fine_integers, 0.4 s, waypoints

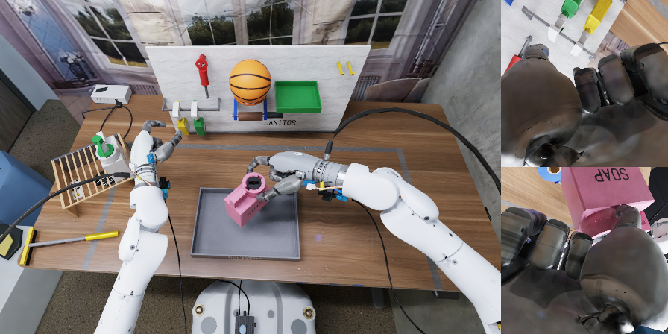R 474 -5 234, -21 58 -78, -94 -34 0, 55, tips -62 -128 237, -61 -198 238, -27 -138 139, -6 -140 136, 14 -147 129. L 653 245 230, 76 -42 -49, 49 87 0, 47, tips -64 128 239, -64 185 239, -27 136 142, -7 138 139, 12 145 130. Camera 152 3 853, 52 1 -85, 2 -100 -1
47410,-498,23415,-21725,15268,7519,5451,-6200,-12840,23658,-6107,-19790,23828,-2656,-13832,13881,-558,-14011,13562,1383,-14690,12854,65321,24533,23028,5278,20354,-3069,4652,-6416,12757,23861,-6372,18504,23926,-2748,13618,14247,-663,13824,13858,1247,14504,13045

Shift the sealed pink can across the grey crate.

48773,-7663,16540,-23634,13058,8220,1085,-6198,-12839,23658,-6105,-19784,23828,-2656,-13833,13879,-558,-14011,13562,1382,-14690,12854,65322,24538,23023,5301,20346,-3070,4951,-6388,12829,23853,-6370,18499,23926,-2748,13618,14247,-663,13824,13858,1246,14505,13044
